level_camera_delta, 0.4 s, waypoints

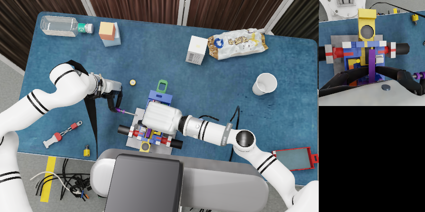R -31 949 137, -29 94 -16, -93 -24 28, 9, tips -10 83 126, -8 117 132, -15 88 81, -33 87 76, -52 92 73. L -144 957 194, 16 66 -74, 17 72 68, 13, tips -7 79 135, -5 117 142, 6 89 89, 23 90 84, 42 97 82. Camera 1105, 0 98 21, 100 0 0

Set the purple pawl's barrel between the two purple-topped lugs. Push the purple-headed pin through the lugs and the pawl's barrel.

R503502498498499492491t500500500i500500500r500500500 L500499500500500501487t500500500i500500500
